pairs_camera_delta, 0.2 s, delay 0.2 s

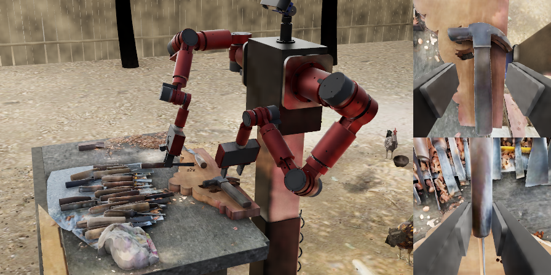R -160 104 1992, -30 92 24, -20 -31 93, 21. L 94 130 1827, -18 71 68, 92 -13 38, 56. Camera 876, 0 -94 -34

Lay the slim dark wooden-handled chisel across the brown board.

R: position x=+115 y=+11 z=-8 rotation rx=+1.4 ry=-9.7 rz=-3.7 grip=-21 | L: rotation rx=+0.0 ry=+0.0 rz=+0.1 grip=-1
